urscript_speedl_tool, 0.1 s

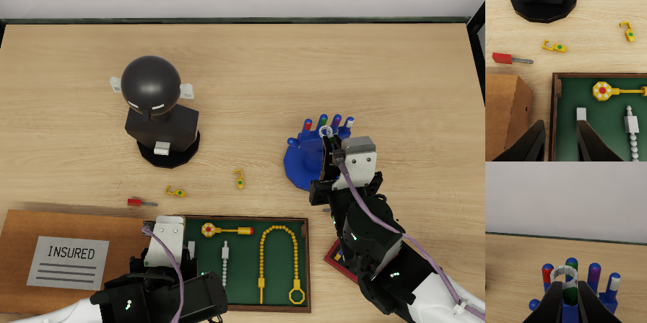R 148 643 313, -14 12 98, 99 -1 14, 12. L -115 760 171, 1 71 71, 100 1 -2, 25. Camera 871, 1 92 40, 100 -1 0

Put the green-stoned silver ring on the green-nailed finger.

speedl(in_tool([0.005, -0.001, 0.023, -0.22, 0.04, 0.01]), a=5) # right
rq_move(255) # right
speedl(in_tool([0.000, 0.000, 0.000, 0.00, 0.00, 0.00]), a=5) # left
rq_move(187) # left
